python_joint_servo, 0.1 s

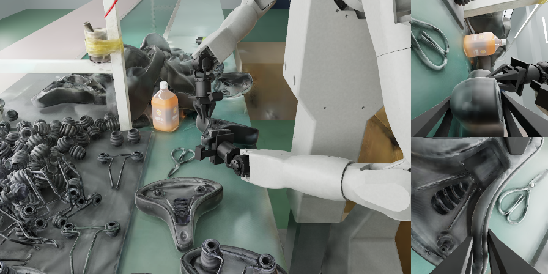R joints -44 -67 82 113 5 -11 53, 381 -205 92, -6 35 -94, 88 46 12, 19. L joints -10 27 -42 -99 89 15 15, 363 -88 76, 49 -87 -8, -8 -14 99, 65. Camera 376 971 682, 0 -87 -49, -100 0 0
right.servo_j([-0.771, -1.175, 1.432, 1.977, 0.084, -0.190, 0.919])
right.gripper.move(0.019)
left.servo_j([-0.179, 0.464, -0.732, -1.729, 1.557, 0.261, 0.261])
left.gripper.move(0.065)

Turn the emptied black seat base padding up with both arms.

right.servo_j([-0.773, -1.175, 1.432, 1.980, 0.083, -0.196, 0.916])
right.gripper.move(0.000)
left.servo_j([-0.173, 0.465, -0.734, -1.732, 1.557, 0.265, 0.270])
left.gripper.move(0.025)
